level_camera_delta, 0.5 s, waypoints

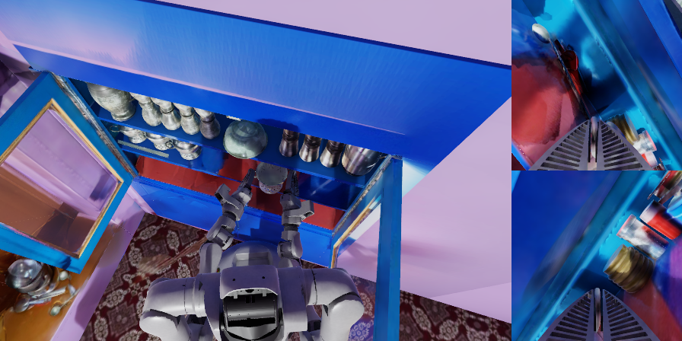R 154 1142 611, 8 -3 100, 58 82 -2, 8. L -30 1142 615, 34 22 91, 57 -82 -2, 8. Camera 1259, -1 88 48, 100 1 0

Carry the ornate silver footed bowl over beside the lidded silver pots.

R341491597500469500492 L345491550500469500492
